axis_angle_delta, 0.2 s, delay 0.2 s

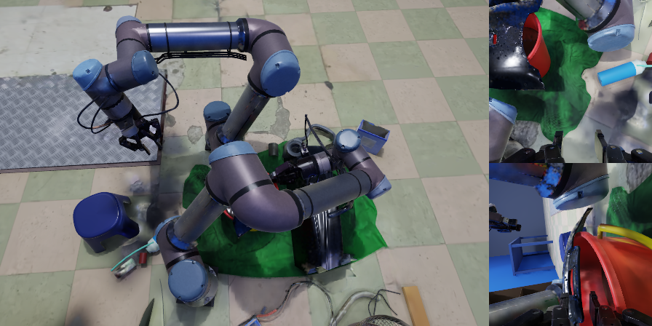R 232 31 229, -92 -32 -22, 24 -4 -97, 26. L -170 63 339, 29 -14 -95, -82 -55 -17, 37. Camera 179 -367 1136, -4 45 -89, 100 9 0

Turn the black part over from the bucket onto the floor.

right position: -0.5 -0.2 1.4; rotation: -0.32 0.95 -0.01 4.2; gripper: 0.0
left position: 1.5 3.5 -3.8; rotation: -0.02 -0.82 -0.57 37.5; gripper: 3.8
